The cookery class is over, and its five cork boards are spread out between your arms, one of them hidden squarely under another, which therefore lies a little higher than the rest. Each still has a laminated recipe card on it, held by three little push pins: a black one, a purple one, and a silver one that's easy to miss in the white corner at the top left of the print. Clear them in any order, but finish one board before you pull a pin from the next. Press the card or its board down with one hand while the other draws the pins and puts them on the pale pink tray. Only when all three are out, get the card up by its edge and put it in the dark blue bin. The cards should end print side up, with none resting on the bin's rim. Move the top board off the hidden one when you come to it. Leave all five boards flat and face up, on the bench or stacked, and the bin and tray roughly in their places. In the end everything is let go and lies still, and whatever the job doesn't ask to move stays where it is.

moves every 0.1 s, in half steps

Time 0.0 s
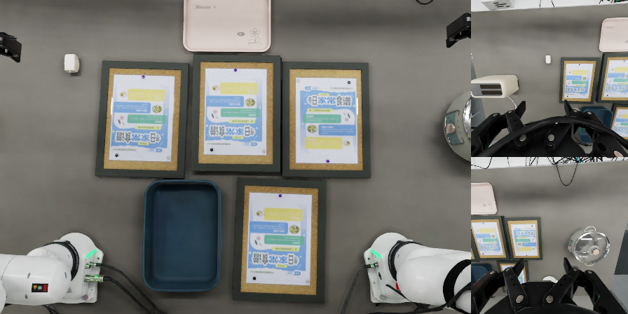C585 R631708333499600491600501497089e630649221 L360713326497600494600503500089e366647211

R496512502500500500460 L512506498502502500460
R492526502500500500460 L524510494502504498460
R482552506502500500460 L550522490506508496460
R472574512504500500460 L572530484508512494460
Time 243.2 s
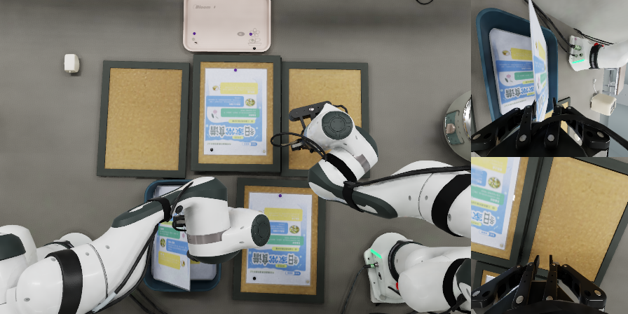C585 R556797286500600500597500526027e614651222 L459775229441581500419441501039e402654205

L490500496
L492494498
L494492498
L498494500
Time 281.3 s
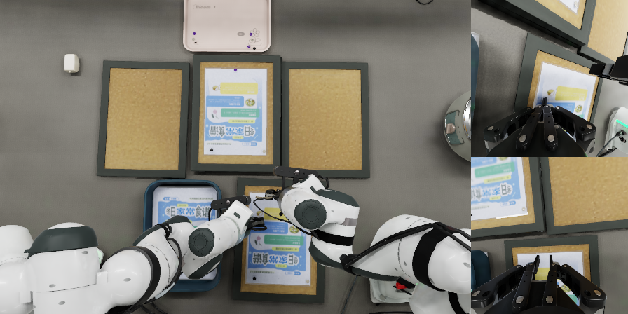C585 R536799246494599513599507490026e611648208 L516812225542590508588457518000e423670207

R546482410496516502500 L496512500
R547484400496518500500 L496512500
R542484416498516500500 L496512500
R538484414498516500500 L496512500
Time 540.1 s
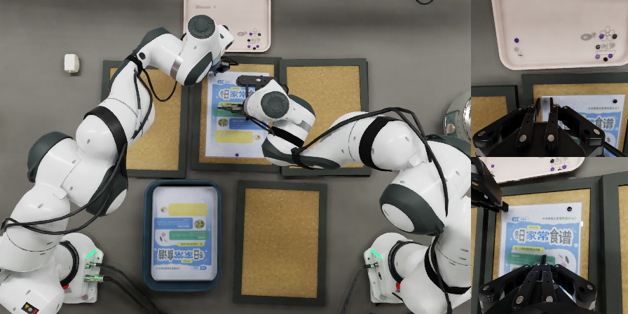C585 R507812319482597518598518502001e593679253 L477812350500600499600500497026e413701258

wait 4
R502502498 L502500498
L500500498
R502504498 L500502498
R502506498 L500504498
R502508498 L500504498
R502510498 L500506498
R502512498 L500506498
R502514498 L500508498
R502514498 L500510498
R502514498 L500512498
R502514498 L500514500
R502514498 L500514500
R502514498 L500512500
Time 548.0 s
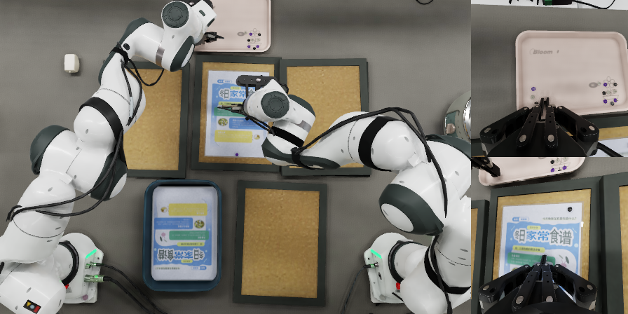C585 R506812319481596518598519502001e593679253 L469814379510597521599491496009e409713265

R502514496 L504484508
R502514496 L504482506
R502514496 L504482506
R502514496 L504482506
R502514496 L504482506
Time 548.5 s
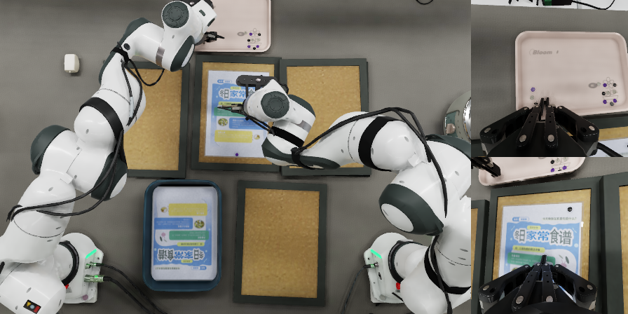C585 R506812319481596518598519502001e593679253 L470814380511597521599490496009e409713265

R502514496 L502484506
R502514496 L500488502
R502514496 L500494498
R502514496 L500498494
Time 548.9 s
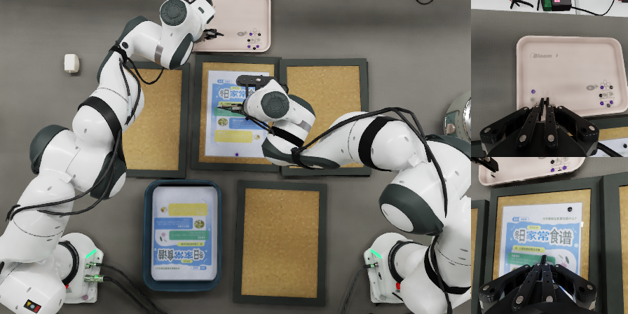C585 R506812319481596518598519502001e593679253 L470812381512597522599489496009e408713266

R502514496 L502498492
R502514496 L500498492
R502514496 L500498494
R502514496 L498498496
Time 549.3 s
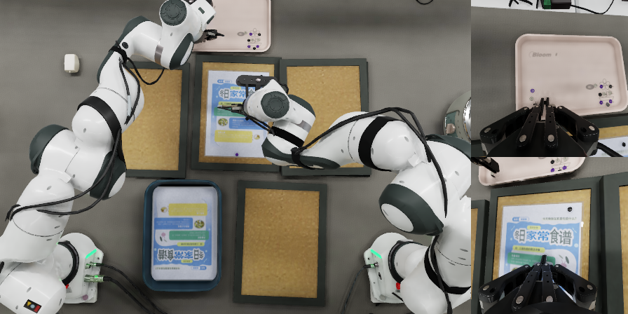C585 R506812319481596518598519502001e593679253 L470812381512597521599488496009e408713266

R502514496 L498496498
R502514496 L498496498
R502514496
R502514496
R502514496
R502514496
R502514496
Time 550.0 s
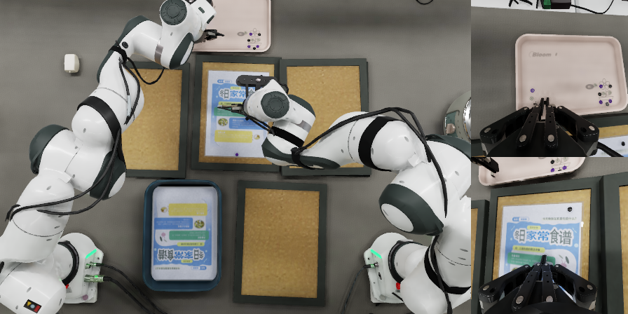C585 R506812319481596518598519502001e593679253 L470812381512597521599488496009e408713266

R502514496
R502514496
R502514496
R502514496
R502500496 L498502498500500502517
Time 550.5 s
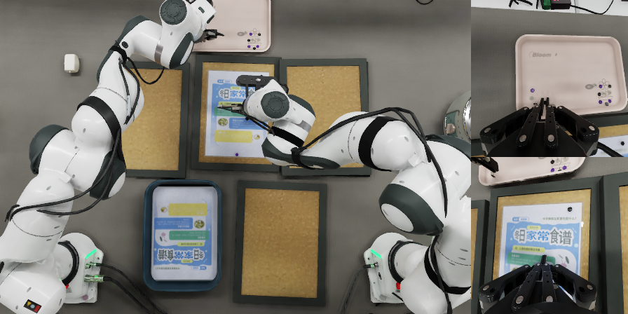C585 R506812319481596518598519502001e593679253 L470812381512597521599488496009e408713266

R502488496 L498502498500500502517
R504462498 L498502498500500502517
R504438500498498498500 L498500500500500500508
R514418518494500494526 L498490500
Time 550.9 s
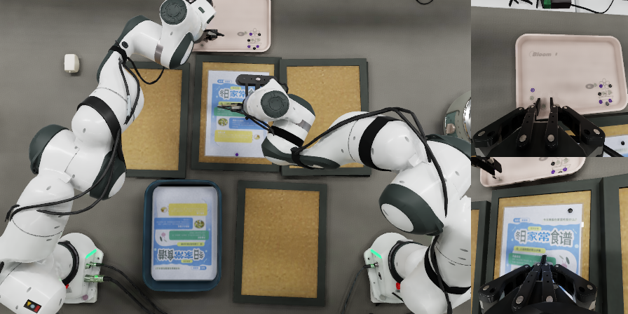C585 R506811320481596519598519502001e593679253 L470812380512597521599489496026e408713266

R526400534488500490526 L498478500
R528404534488498490525 L498476500
R536420548486496488511 L498464496
R540444554484496488500 L498456492
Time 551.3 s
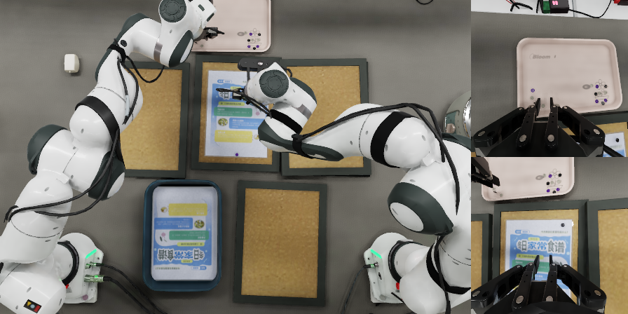C585 R510802328488598515599512500026e596677253 L470808381512597521599488496026e408711265

R542460562482496488500 L498450488
R524470548484496492500 L498460486
R520482556484496494500 L502466462500498500500
R518490560482496492500 L508470440498496500500
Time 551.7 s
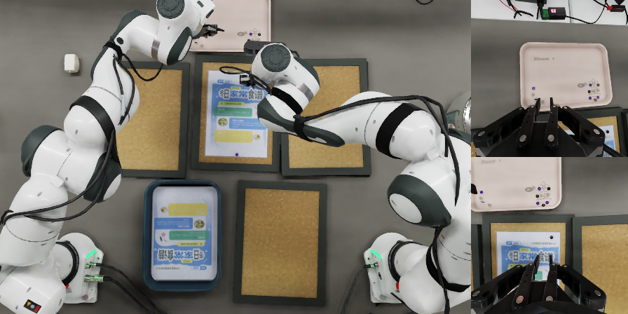C585 R517799337495599510600505498026e597681257 L471802379513597520599488496026e408705264

R522492570480496492500 L512470422498494498500
R512490556482496496500 L510476438500492498500
R504500542486496498500 L508482430502490496474
R500508526488494500500 L508490422502488496474
